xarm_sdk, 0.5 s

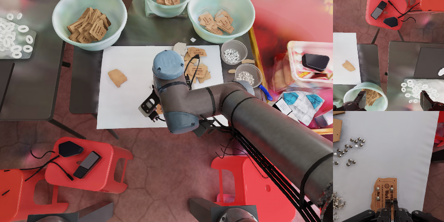R 435 -75 49, 0 1 -100, -99 -15 0, 6. L 374 373 418, 45 2 -89, -2 100 1, 87. Camera 178 -44 768, 32 -5 -95, -3 -100 4
right.set_servo_cartesian([435.3, -75.0, 48.7, -179.8, 0.3, -81.1])
right.set_gripper_position(56)
left.set_servo_cartesian([373.8, 372.9, 417.9, 179.2, 26.9, -179.1])
left.set_gripper_position(847)

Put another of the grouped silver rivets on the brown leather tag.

right.set_servo_cartesian([434.8, -75.0, 37.6, -180.0, 0.3, -81.1])
right.set_gripper_position(0)
